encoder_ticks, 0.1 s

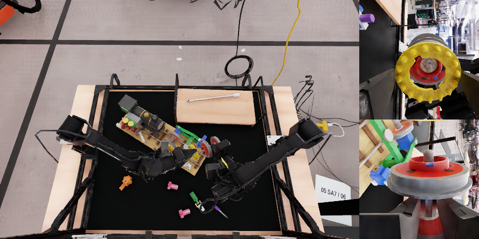R joints 33 102 75 -66 63 13, -41 -116 195, 76 46 -45, 46 10 88, 16. L joints -22 107 57 37 -48 -96, -61 -33 199, 45 -88 -16, 0 -18 98, 64. Camera -297 6 1043, 41 1 -91, 1 -100 -1
2424,3212,2900,1294,2762,2191,16,1799,3269,2691,2464,1503,961,64

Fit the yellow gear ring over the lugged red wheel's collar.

2424,3212,2900,1294,2762,2191,0,1806,3279,2699,2473,1509,966,53
